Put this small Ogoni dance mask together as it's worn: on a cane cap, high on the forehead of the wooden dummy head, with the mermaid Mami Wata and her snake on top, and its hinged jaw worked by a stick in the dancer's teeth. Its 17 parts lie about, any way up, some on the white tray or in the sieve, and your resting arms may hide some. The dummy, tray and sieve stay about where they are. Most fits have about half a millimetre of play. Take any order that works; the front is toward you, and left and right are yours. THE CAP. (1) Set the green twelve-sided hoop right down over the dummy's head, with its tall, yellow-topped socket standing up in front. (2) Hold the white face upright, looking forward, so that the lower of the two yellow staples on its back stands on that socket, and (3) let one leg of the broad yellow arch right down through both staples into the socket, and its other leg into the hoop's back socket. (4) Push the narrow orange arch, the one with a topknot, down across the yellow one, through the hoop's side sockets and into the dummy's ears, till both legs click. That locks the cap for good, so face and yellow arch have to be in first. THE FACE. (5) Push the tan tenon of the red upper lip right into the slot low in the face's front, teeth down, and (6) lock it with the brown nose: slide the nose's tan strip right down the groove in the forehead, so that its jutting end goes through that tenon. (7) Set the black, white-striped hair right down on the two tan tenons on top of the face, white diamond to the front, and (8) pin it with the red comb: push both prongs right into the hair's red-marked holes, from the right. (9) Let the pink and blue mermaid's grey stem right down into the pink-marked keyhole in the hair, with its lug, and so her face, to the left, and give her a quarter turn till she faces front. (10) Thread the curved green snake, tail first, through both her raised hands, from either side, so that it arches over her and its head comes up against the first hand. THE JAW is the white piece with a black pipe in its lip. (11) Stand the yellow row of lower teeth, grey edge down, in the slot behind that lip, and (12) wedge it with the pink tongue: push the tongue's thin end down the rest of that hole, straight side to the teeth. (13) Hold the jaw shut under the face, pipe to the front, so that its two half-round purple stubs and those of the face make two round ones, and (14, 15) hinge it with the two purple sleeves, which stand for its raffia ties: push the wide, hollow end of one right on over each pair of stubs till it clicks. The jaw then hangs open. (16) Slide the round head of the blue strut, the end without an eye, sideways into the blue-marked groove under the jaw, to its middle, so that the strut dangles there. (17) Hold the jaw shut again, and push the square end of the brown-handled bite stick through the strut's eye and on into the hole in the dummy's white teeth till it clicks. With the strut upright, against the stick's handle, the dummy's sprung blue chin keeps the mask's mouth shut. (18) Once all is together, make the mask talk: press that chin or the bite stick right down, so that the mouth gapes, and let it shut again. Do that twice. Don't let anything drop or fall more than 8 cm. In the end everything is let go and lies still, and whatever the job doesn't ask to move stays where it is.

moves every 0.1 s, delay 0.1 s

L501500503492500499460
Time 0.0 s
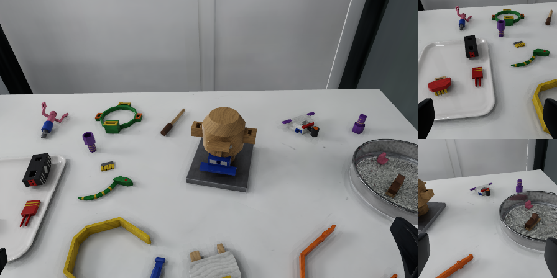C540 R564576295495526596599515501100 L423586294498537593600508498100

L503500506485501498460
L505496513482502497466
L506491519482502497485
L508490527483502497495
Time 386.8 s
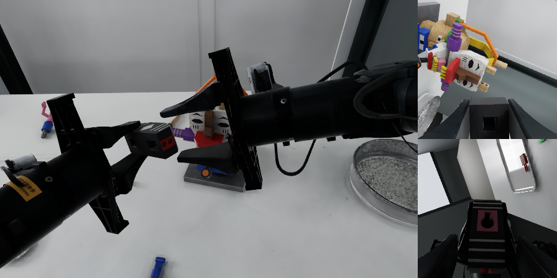C540 R489551316405528513522591465050 L477558321541518589477407529032

R490503506
R491500506
R492499506
R493499506
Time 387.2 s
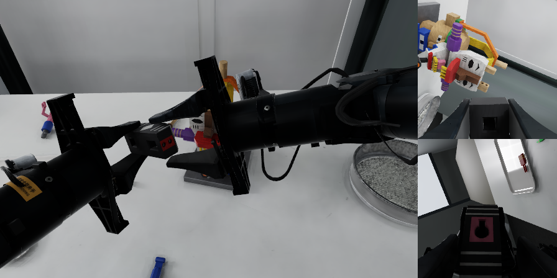C540 R486553316405529513522591464050 L477558321541518589477407529032

R494499506
R494498506
R496498506
R498497505
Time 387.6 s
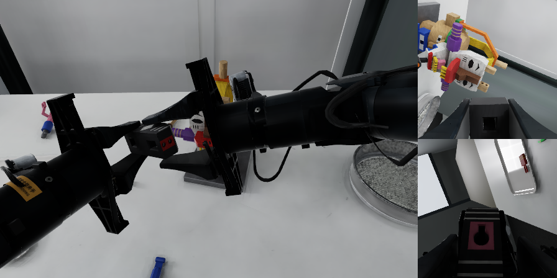C540 R484554316405529513522591464050 L477558321541518589477407529032

R499497505
R500497505
R500497505
R500497505
R500497504
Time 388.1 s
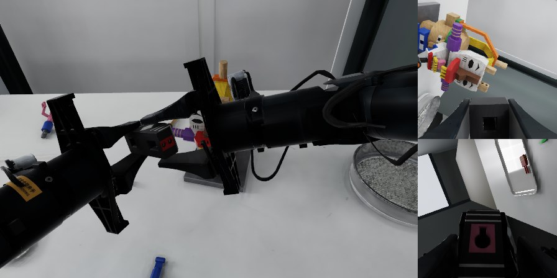C540 R483553317405528514522591465050 L477558321541518589477407529032

R500498502
R500499501500500500460
R500500500500500500460
R500500500500500500465
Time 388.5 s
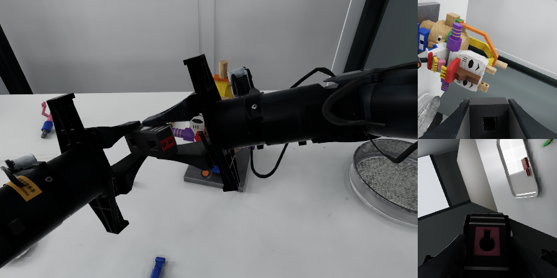C540 R483553318405528515522591466032 L477558321541518589477407529032

R500500499500500500469
R500501500500500500469
R500501500500500500469
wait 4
L500500500500500500517
L499500500500500500517
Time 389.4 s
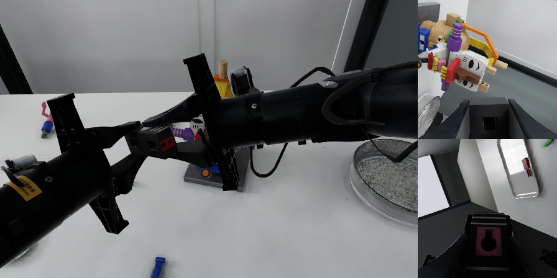C540 R483553318405528515522592466032 L477558321541518589477407529033

L495499492500500500514
L491497484
L487498478503501503500
L484501477505503506500
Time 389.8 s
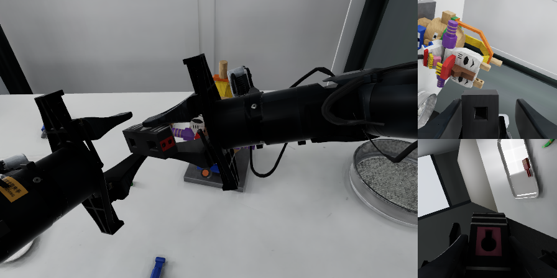C540 R483553318405528515522592467032 L475556318541516590476407528048

R506503500507499497490 L484498482512504508500
R512506501514497494490 L485495486517505510500
R518506503521496492490 L487491493520505512500
R521503506524496491490 L488489498521504512500
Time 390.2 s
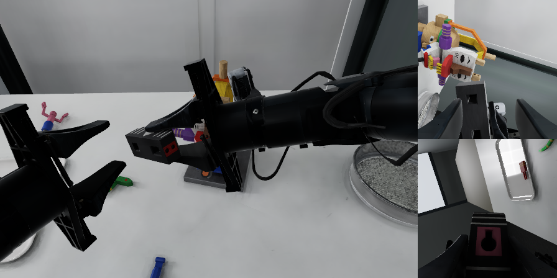C540 R485555318406531516526594476032 L470553313544506590485402514048

R522499508525496491490 L491490504520502514500
R522497510526497491490 L493492507519502515500
R521494511526497491490 L497497511517501518500
R521492512526496491490 L501502514515502519500
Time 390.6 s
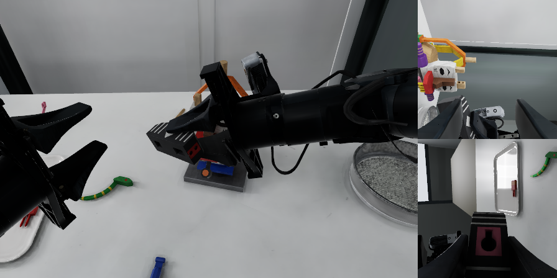C540 R491556320408534521535594503032 L466547315545491589499400490048

R519489514525496491490 L505507515513502521500
R518486515526495491490 L507508516511503522500
R515480516526494491490 L509509516511504522500
R514477516527494492490 L510510516511505522500
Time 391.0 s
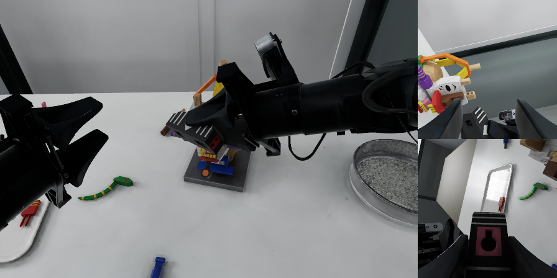C540 R497555324411537526543586527032 L467550321549492587522405479048

R511476515526493492490 L513512514511506522500
R510476516526492491490 L514514513510507522500
R508476516525491491490 L514515511510507522500
R507479517525491490490 L514516510510508522500
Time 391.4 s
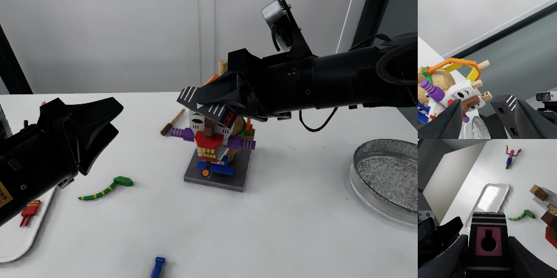C540 R500549329412536530547571553032 L471554325556495583542416466048

R506482517524491490490 L514516508511509521500
R504484517523490490490 L513515506511510521500
R503485517522490490490 L509511503508508514500
R502487517522489489490 L506507500504505508500
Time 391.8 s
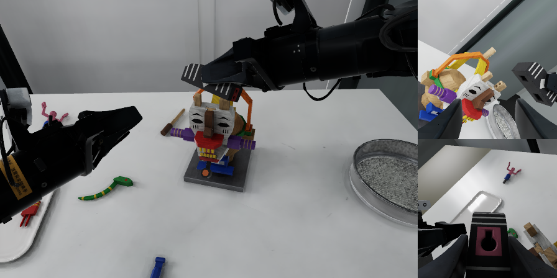C540 R501545335412537530546551573032 L475558327565499576554431453048

R501490516522489488490 L503504500501502503500
R500493515521488488490 L501503500
R499499514520487487490 L501503500
R499503513519487487490 L501504500
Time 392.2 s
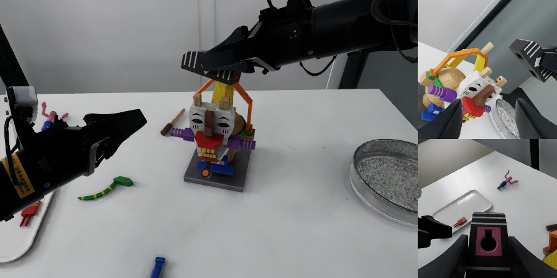C540 R501544340413541527540527588032 L476558327566499575555432451048

R499509510518487487490 L501504500
R500513508516487488490 L500503500
R500511506512490490490
R500510503508493493490
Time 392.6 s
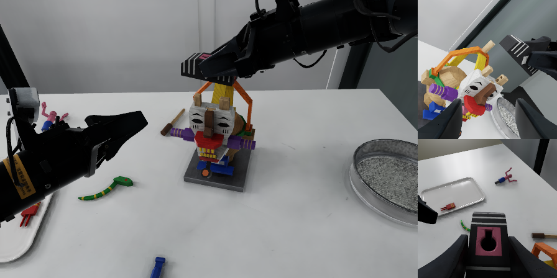C540 R501549343415547523529507595032 L476559327566500575555433451048

R501508502505495495490
R501507501504496497490
R500506500503497497490
R500506500503497498490
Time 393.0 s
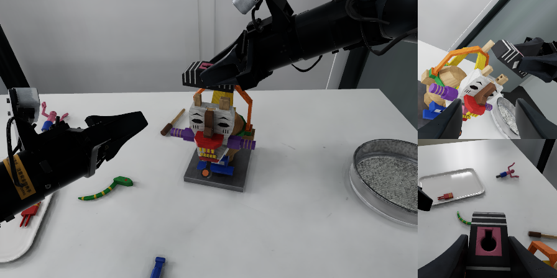C540 R501552344416549521526502597032 L476559327566500575555433451048

R501507500502498498490
R501507500502498498490
R501505499
R501502500
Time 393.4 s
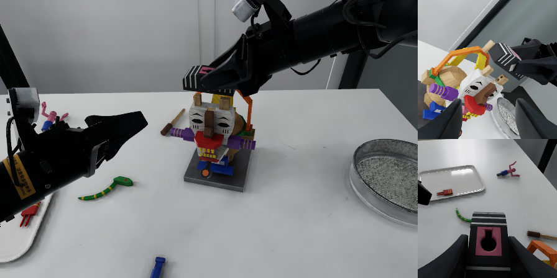C540 R501554344416550521523499597032 L476559327566500575555433451048

hold
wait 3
R501503499
R502506499
R502507499
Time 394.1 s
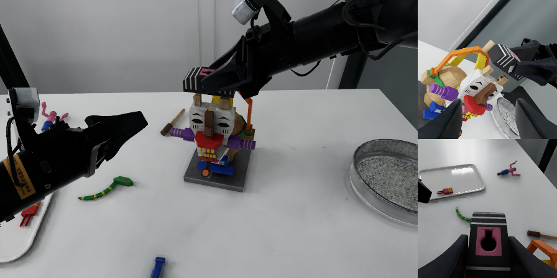C540 R501555343416551520523499597032 L476559327566500575555433451048

R502506500
R501504501
R501501502
R501500503
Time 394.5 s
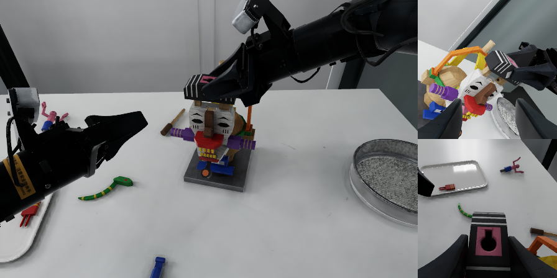C540 R502557343416551519522499598032 L476559327566500575555433451048

R501499503
R501499503
R501500503
R501501502
R501501502
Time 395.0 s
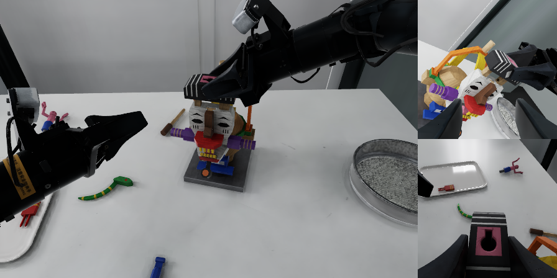C540 R502557343416551520522499597032 L476559327566500575555433451048

hold
R500501500
R500502500
R500503500
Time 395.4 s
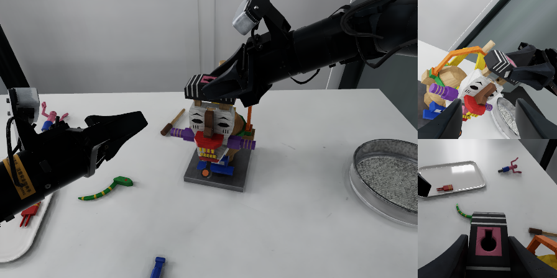C540 R502558343416551520523499597032 L476559327566500575555433451048

R500503500
R500505501
R500508501
R500507500
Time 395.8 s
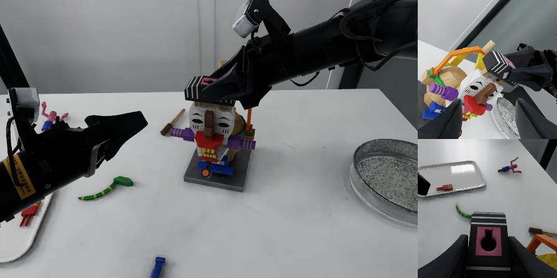C540 R502559343416550520523499597032 L476559327566500575555433451048

R500508500
R500508500
R500507500
R500507500
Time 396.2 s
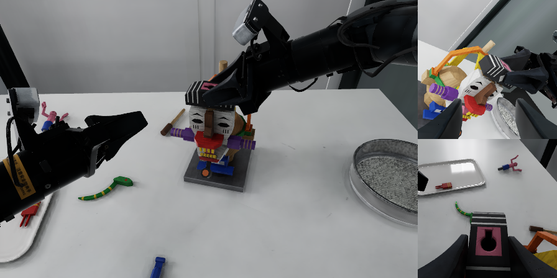C540 R502561344416550521523499597032 L476559327566500575555433451048

R501506500
R501505500
R501505500
R501505500
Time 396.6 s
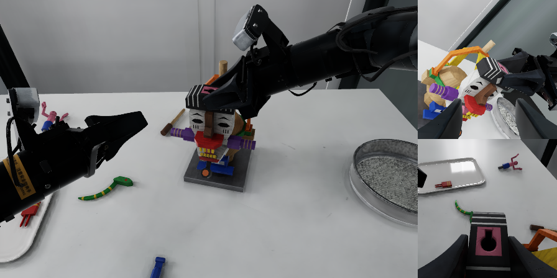C540 R502562344416550521523499597032 L476559327566500575555432451048

R501506500
R501505500
R501505500
R501505500
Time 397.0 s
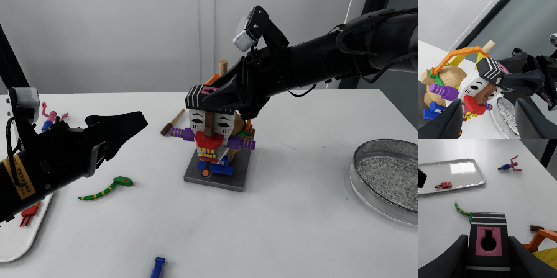C540 R502562344416549521523499597032 L476559327566500575555432451048

R501506500
R501505500
R501505500
R501505500
R501505500
R500500500500500500490
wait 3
R500500500500500500517 L499504502494496501482
R500500500500500500517 L497508504489493503482
R508495498500500500514 L494510506484490504491
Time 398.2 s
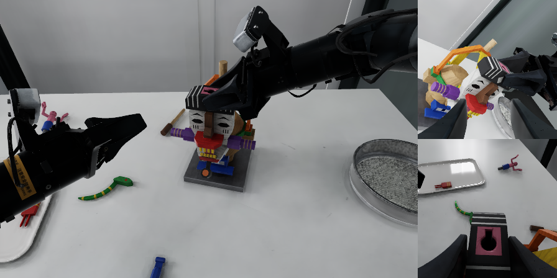C540 R502563344416550521523499597040 L476560327565503576557432454035

R515487495 L492508508482488503500
R522480491500501501500 L492507508482488502500
R524475487 L492508508481488501500
R527476478496503503500 L493508507482488500500
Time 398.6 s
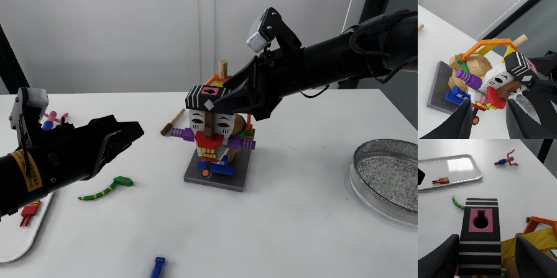C540 R509562344417550523526500597048 L473566330554524581565427478031

R529480471492505504500 L494507506482488500500
R520485475492504503500 L496503504487492500500
R511495471489503504500 L496504504487492500500
R506504465485504505500 L496506505485491500500
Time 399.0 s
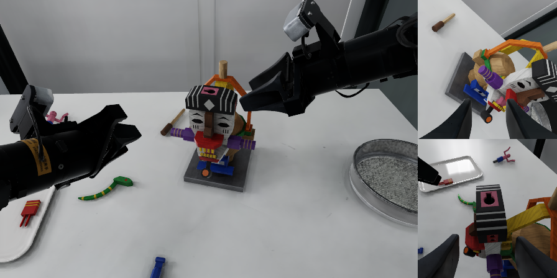C540 R517559337417550523532510594048 L471569332544538581566425499031

R503513462482506506500 L495509507483490501500
R499515464481508506500 L495513507480489501500
R495517470482510506500 L495516507479488501500
R493518475483512506500 L495517507479488501500
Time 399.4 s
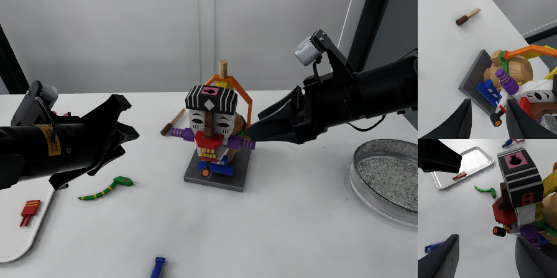C540 R518566325417552519540532586048 L469573335534555577567428521031

R490518483485512505500 L494518508479488501500
R487517488486511505500 L494519509479488502500
R490506494492507504500 L494519510479488502500
R493497498497503503500 L492520510479487502500
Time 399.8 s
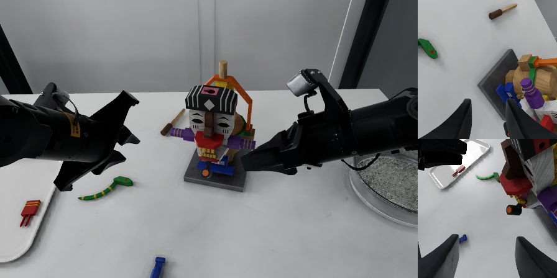C540 R515573320418553520548546575048 L468578338525570568564436542031

R495492500 L491521511479487502500
R496492500 L490522511478487502500
R496491500 L490523512478487502500
R496491500 L490524512479487502500
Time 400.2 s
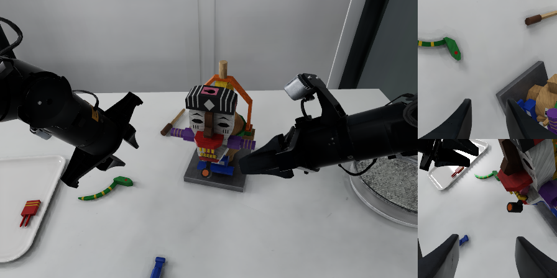C540 R515574320418553521549548573048 L465586343513584553558450564031

R496492500 L489525511479486503500
R497493500 L489524511480487503500
R498494500 L492516506485490502500
R499495500 L493513504487492501500
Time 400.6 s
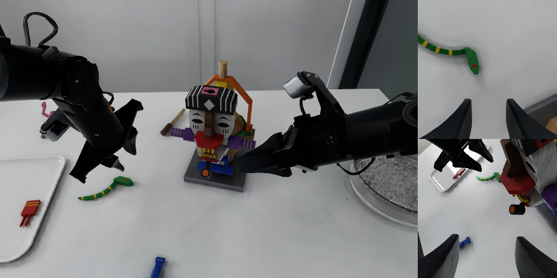C540 R514573320417552521549548573048 L461596348504594535549468581031

R499497500 L494511504488492500500
L494510505489492500500
L495509503490493501500
L496507501490494501500
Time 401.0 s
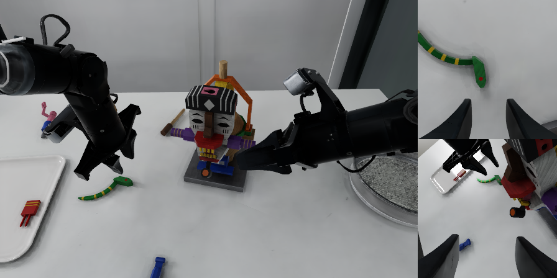C540 R514572320417552521549548573048 L458601352500597523542479588031

L497505500491495500500
L496504499491495500500
L497504499491494500500
L497504499491494500500
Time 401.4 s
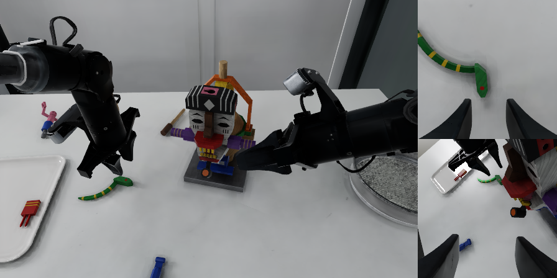C540 R514572320417552521548548573048 L457604353498599515537487592031

L498502498492495500500
L499499497495497500500
L500497496497499499500
L501496496
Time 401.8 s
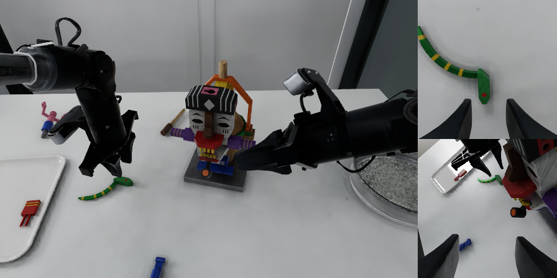C540 R514572320417552521548548573048 L456606353497599510534491594031

L501496497
L501496497
L501497497
L501497499
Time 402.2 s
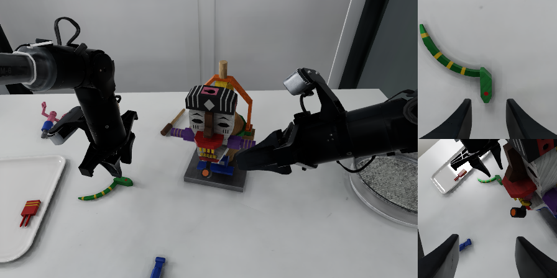C540 R514572320417552521548548573048 L456606353497600509534493594031

L501497500
L500498500
hold
hold
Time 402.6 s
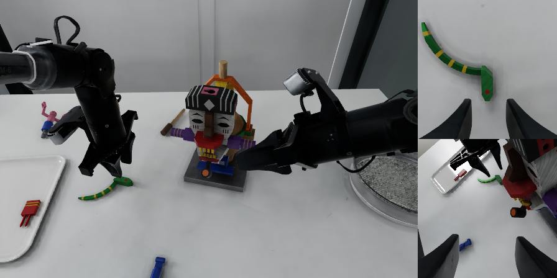C540 R514572320417552521548548573048 L456605352498600508534493594031

L500508500
L500515499501499501500
L500519499
L501521500
L502520500
L501519500
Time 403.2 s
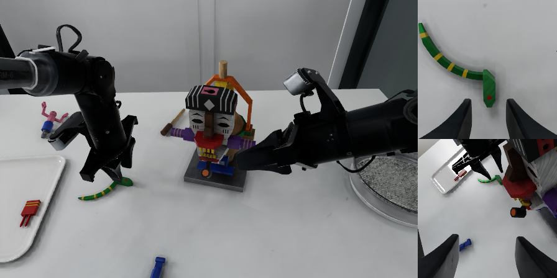C540 R514572320417552521548548573048 L456609352498600509533492594031

L501517500
L501516500
L501515499
L501515499
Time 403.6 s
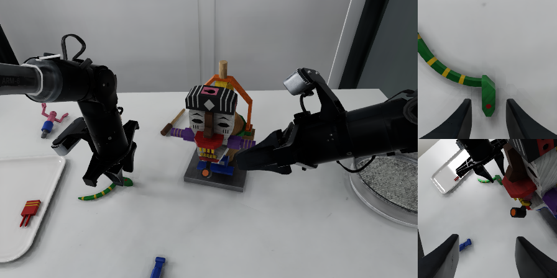C540 R514572320417552521548548573048 L456612353498600509533492594031

L501514499
L501512499
L501510498
L501508498
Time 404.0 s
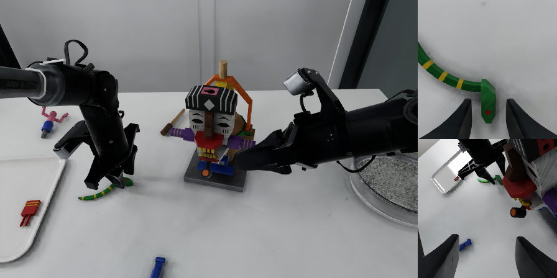C540 R514572320417552521548548573048 L456614353498600509533492594031

L501508498
L501507498
L501507498
L501506498
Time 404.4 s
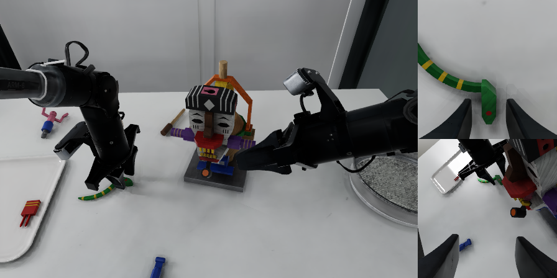C540 R514572320417552521548548573048 L456615353498600509532492594031

L500504499
L499502500500500500479
L499500501500500500479
L499500500500500500491
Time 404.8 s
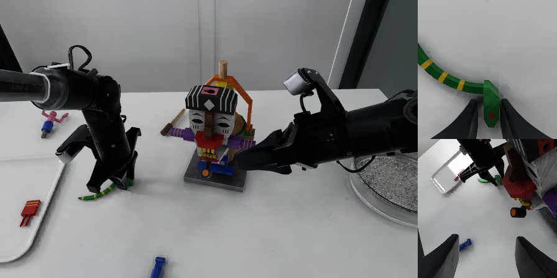C540 R514572320417552521548548573048 L456616352497600508532493594016

hold
hold
hold
L500500500500501500487
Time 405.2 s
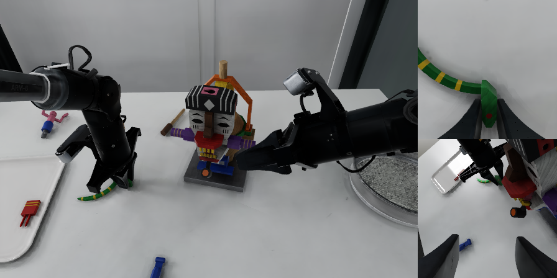C540 R514572320417552521548548573048 L456616352497600509532493594013

L500500500500501500487
L500500500500500500488
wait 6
L500491499501501500490
L501482498501503500490
L502475484501508499490
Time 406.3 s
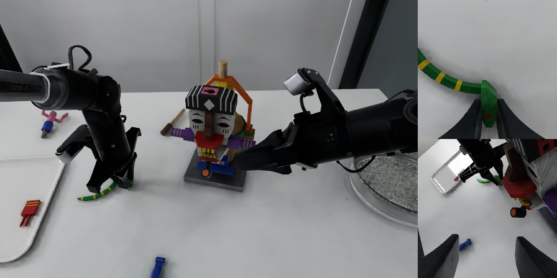C540 R514572320417552521548548573048 L456615352497600509533493594013

L503470472502513499490
L503478460500516500490
L505488458500516501490
L505494462500514501490
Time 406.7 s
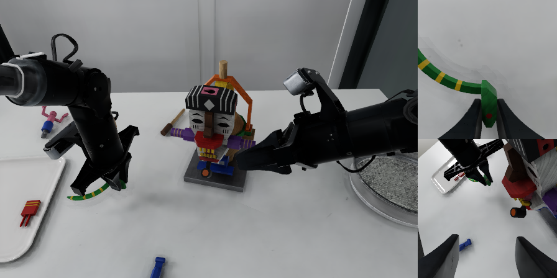C540 R514572320417552521548548573048 L456608340498600509547493588013

L504502472501512500490
L503506481502510500490
L503508487502509500490
L503507490502508500490
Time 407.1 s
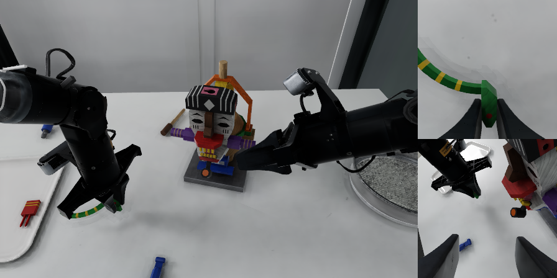C540 R514572320417552521548548573048 L457610332498600508556495583013

L502503494502506500490
L502502499502503499490
L502503501502502499490
L502504502
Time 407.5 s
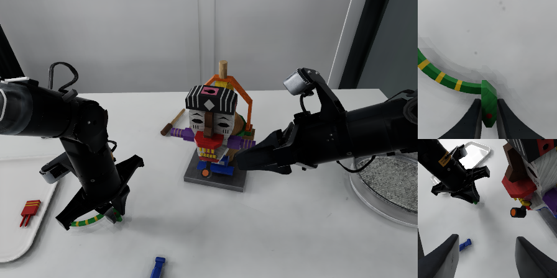C540 R514572320417552521548548573048 L458613329499600509561494579013

L501506502
L501507502
L501507501
L501504501
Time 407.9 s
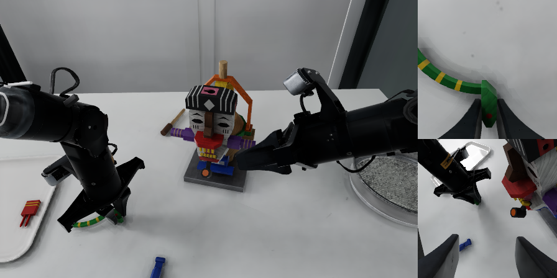C540 R514572320417552521548548573048 L458615330499600510561493579013

L501502501
hold
hold
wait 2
L501500500501500500517
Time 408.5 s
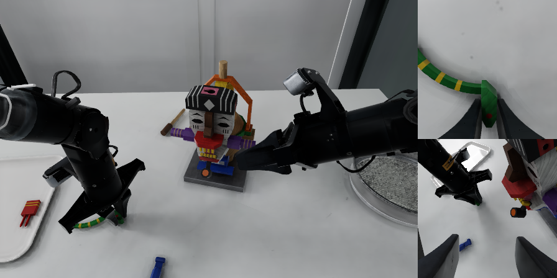C540 R514572320417552521548548573048 L458616330499600510561493579013

L501500500501499500517
L501500500500499500512
hold
hold
